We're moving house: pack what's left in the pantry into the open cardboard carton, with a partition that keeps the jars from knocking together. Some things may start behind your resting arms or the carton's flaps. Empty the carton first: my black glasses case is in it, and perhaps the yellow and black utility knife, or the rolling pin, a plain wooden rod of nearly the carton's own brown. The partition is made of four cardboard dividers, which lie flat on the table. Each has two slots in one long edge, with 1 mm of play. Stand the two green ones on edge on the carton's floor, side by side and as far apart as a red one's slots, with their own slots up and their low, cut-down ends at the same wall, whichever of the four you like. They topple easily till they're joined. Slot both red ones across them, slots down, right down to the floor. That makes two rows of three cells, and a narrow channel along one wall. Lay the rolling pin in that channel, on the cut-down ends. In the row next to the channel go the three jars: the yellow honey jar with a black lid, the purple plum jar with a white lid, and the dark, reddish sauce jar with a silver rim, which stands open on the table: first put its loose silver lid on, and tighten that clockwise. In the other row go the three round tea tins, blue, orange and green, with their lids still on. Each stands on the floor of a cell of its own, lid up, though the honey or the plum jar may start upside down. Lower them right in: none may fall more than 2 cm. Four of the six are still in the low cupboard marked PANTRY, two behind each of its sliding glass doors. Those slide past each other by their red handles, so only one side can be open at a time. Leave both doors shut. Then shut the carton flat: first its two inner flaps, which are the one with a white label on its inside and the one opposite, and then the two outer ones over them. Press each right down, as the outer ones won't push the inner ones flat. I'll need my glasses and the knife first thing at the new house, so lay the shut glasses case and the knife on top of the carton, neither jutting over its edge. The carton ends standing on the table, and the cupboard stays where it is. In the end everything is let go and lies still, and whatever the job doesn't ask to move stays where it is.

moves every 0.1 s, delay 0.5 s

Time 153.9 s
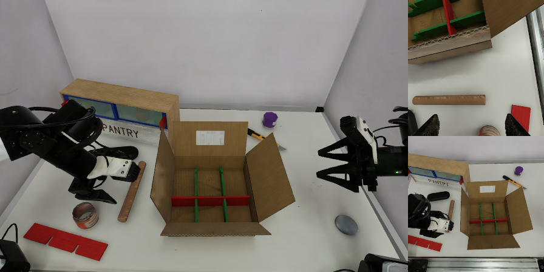C542 R564602342416543532464500407063 L451626337547587511484520403067

L480532481495502503500
L482531483496501502500
L487526487497501501500
L492523492
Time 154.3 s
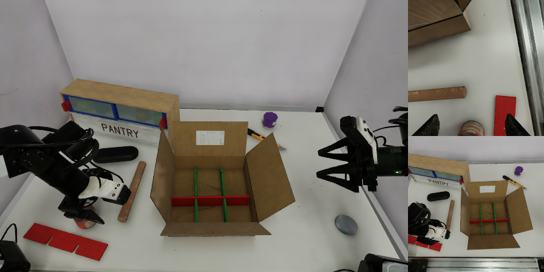C542 R564602342416543532464500407063 L444637330541591503479513403067

L497520497501500498500
L498520499
L499514500501499498500
L500510502
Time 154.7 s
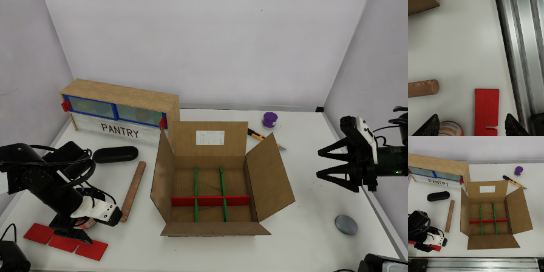C542 R564602342416543532464500407063 L436650322534594495476503403067

L500509502501499498500
L499510500500499499500
L498511499
L498511499498499500500
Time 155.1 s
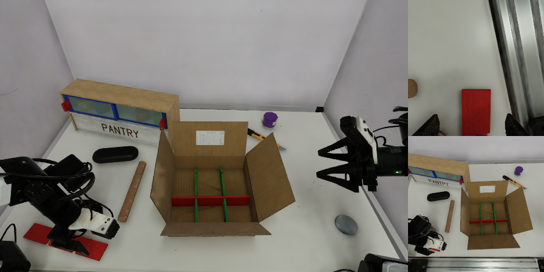C542 R564602342416543532464500407063 L434656320533594493475501403067

L498511498
L498511498
L499508498
L499505499
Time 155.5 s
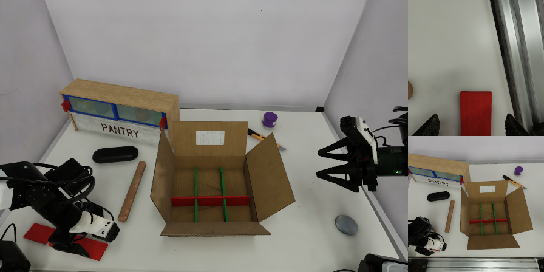C542 R564602342416543532464500407063 L434658320533594494475502403067

L500502500
hold
hold
hold
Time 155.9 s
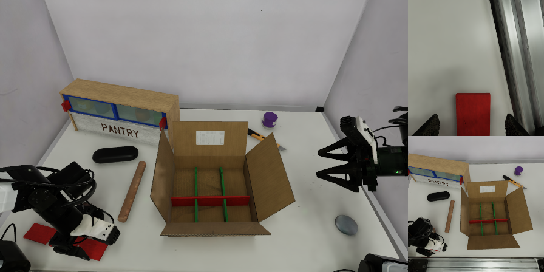C542 R564602342416543532464500407063 L434661320532594492475501403067

hold
hold
hold
hold
hold
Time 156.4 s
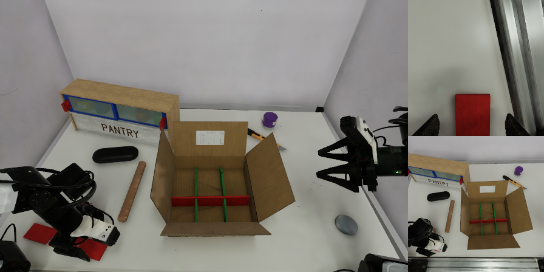C542 R564602342416543532464500407063 L434661320533594492475501403067

L501505504501499500500
L503508506502499499500
L503509506
L501509503
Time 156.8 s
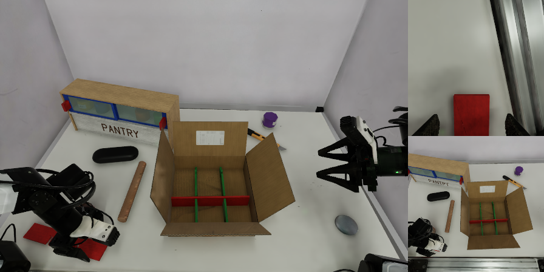C542 R564602342416543532464500407063 L434662319533594492475501403067

L500509501500499501500
L498509499
L498508499498499502500
L498508500
L499508501
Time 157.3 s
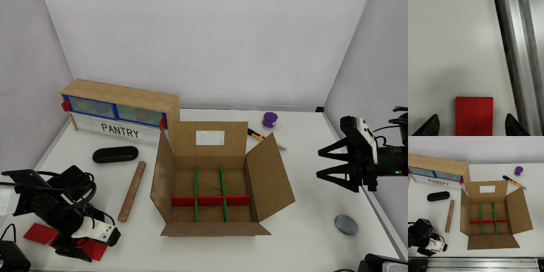C542 R564602342416543532464500407063 L434663320534594493476502403067

L499508501
L500507500
L500504501
L500503501
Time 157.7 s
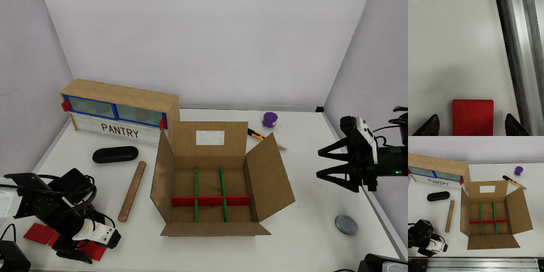C542 R564602342416543532464500407063 L434666320534594493476501403067

hold
hold
L499502499
hold
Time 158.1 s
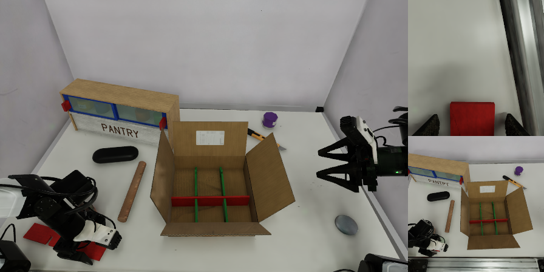C542 R564602342416543532464500407063 L434668320534594493476501403067

hold
L499501499500500501465
L499501499500500501465
L498501499500500501477
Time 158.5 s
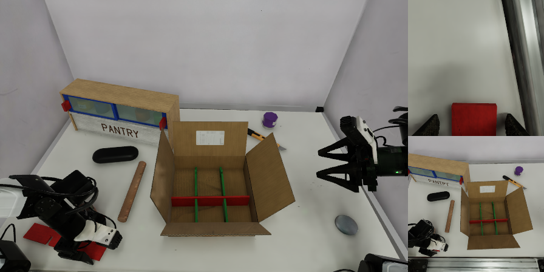C542 R564602342416543532464500407063 L434668320534594493476501403067

L498501499500500501491
L498501499500500501491
L498501499500500501491
L498501499
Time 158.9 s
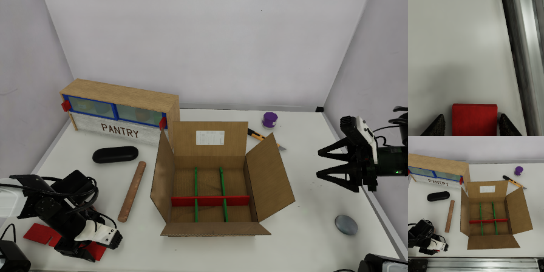C542 R564602342416543532464500407063 L434668320534594493476501403049

L498501499
L498501499
L498501499
L498501499
L498501499
L498501499
L498501499
L498501499
L498501499
L498501499
L498501499
L498501499
R495490508493500501486 L494489493497500504490
R490480516486499502486 L489477487494499506490
R481469527481497502491 L489462490495498506490
R474468534477496502500 L493450498498497505490
R470475531477497500500 L499448509503497504490
R470480526479498499500 L501453514506497505490
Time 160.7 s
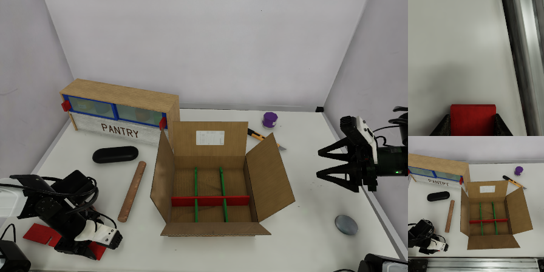C542 R564601342416543532464499407061 L434668320534594493476501403043

R472483519482499498500 L501460515508498506490
R471486517483499498500 L505461520512500505490
R469491518483499497500 L510461525515503503490
R467494517483498497500 L514460530517504501490
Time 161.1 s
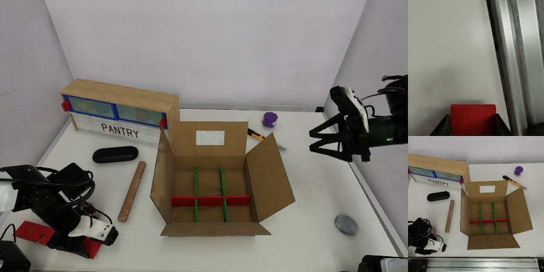C542 R558591352413544521470486406050 L433659319532594490477497403043

R477497511487499497500 L510470525514503501490
R475499509488500496500 L512469525515504500490
R472500508488500496500 L514467525517505500490
R464497510488498496500 L520459530520507499490
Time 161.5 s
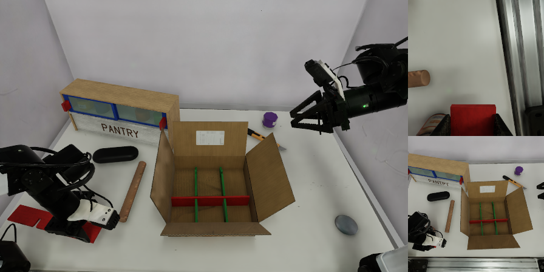C542 R547584360412547509475471407050 L435646324529596498478505403043

R472501508490499496500 L517465526518506498490
R472505507489500496500 L518464526518505498490
R470506504489500495500 L519463527519505498490
R461502504490499496500 L525455530522507497490
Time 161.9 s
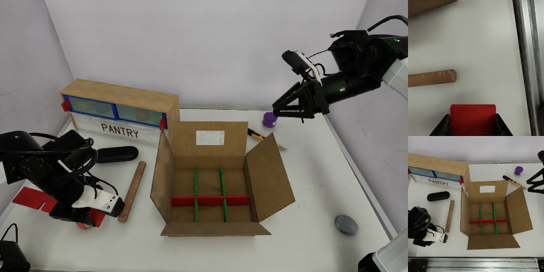C542 R539582365413548502477463410050 L438640330528596506476514404043

R470503504492499496500 L521461526519505496490
R472508502491500496500 L521460526520505496490
R472508502492500495500 L522459525520505496490
R465507500492499496500 L528451528523506496490
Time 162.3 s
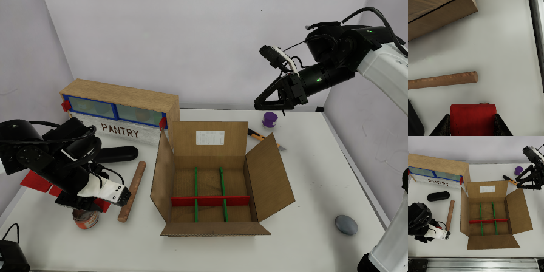C542 R529582368413550495479455413050 L442633335530594517472525407043

R471506499494499496500 L524457525520505495490
R474510498494500496500 L526456524520505496490
R476509498495501496500 L527456523521505496490
R471507498496500497500 L533449524523506496490
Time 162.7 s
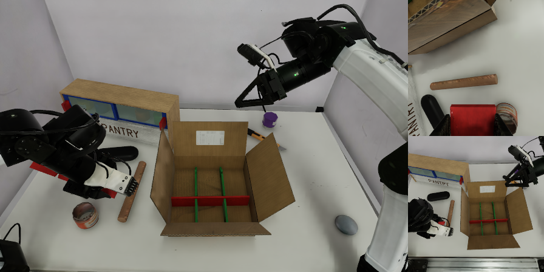C542 R519582369414551489481450416050 L448625340532591526469537412043

R475506498497500497500 L528455521520505495490
R475508500498500498500 L531459519520505497490
R477509501 L536463517520506498490
R474507501 L545463515521508499490
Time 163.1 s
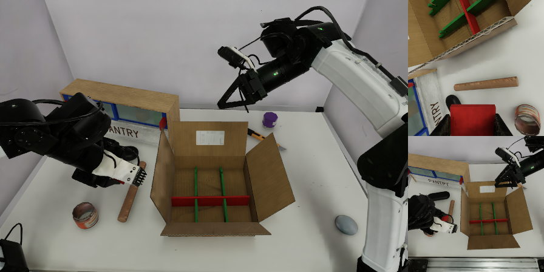C542 R510584369416552484482445419050 L454617345535586536465548420043

R474508499502499499500 L550468513520508500490
R476510498 L550474511519508501490
R480511497502499499500 L550480508518508502490
R486509499 L550484506517507503490
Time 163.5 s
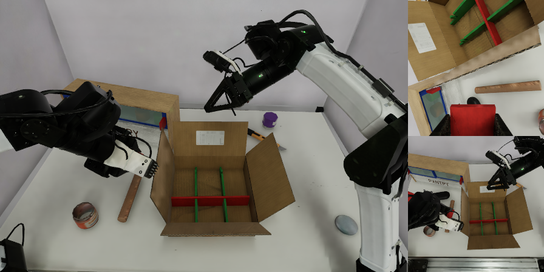C542 R502586367417552479482441421050 L463610349538581545459558430043

R491508500 L549484506517506502490
R495507502 L543482506516504500490
R496507503 L537479508516503498490
R496506502 L532476509516501496490
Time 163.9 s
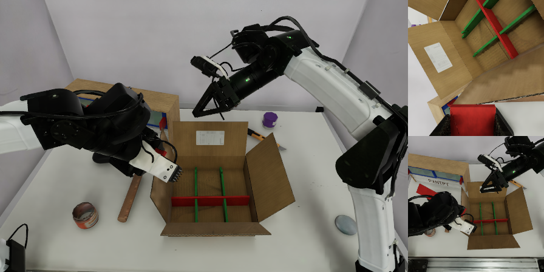C542 R496588366418553478484441421050 L478610349539578548448562441043

R497506502 L530474510516501495490
R497506501 L528473509514500495490
R497505500 L524474508513500495490
R498502500 L521473507511500494490
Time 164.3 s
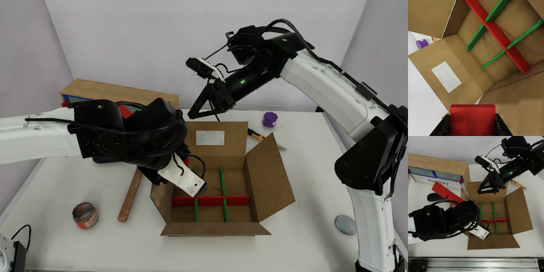C542 R494588365418552477484441421050 L489613348537578551440562449043

L518474506510500494490
L517474506510500494490
L518474506510500494490
L518475505509500494490
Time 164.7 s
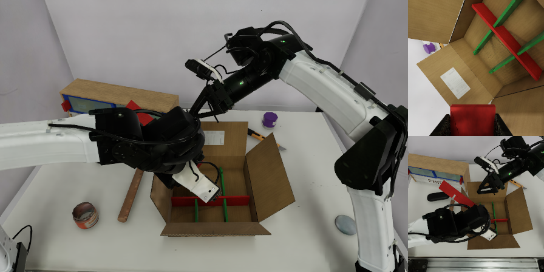C542 R494590366419554478483442421050 L497614349537574556438564456043

L516475505509500494490
L513475505508499494490
L510474505508499494490
L509474505507499494490
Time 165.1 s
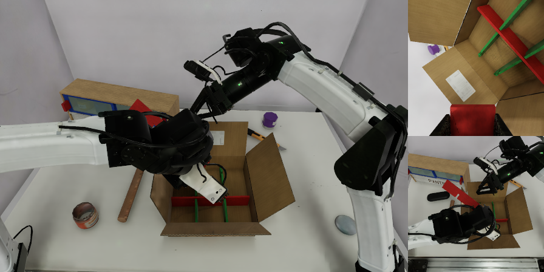C542 R493590366418554479483442420050 L500614349538573557437566458043

L508474505507499494490
L508475505507499494490
L507478504506499495490
L504485503504499496490
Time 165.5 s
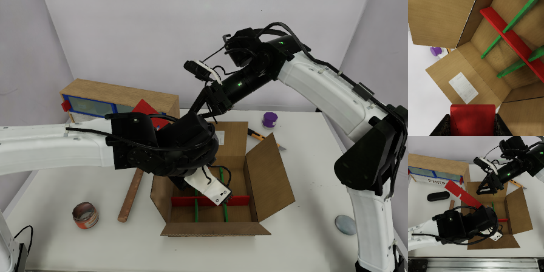C542 R493590366418554479483442420050 L502614349538572558437566459043

L501492502503500498490
L500497501
hold
L498501499
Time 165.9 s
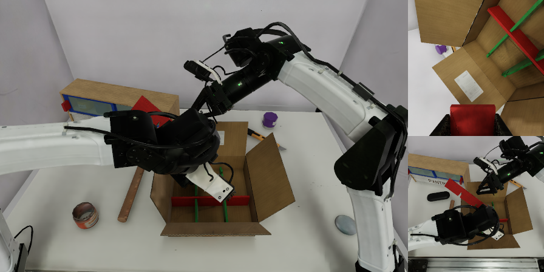C542 R493590366418554479483442420050 L503611350540569561439569461043

L498502498
L498501498
L498502499
L498502499
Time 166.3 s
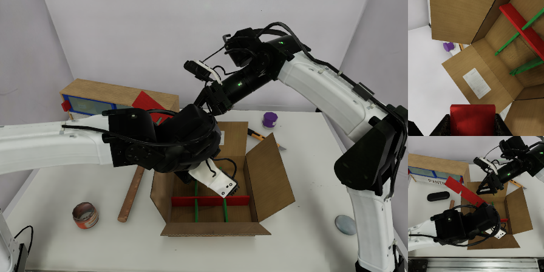C542 R493590366418554479483442420050 L505608351541566563441572464043

L498502499
L498501499
L498500499
L499499499
L499498499
L499497499
L499497499
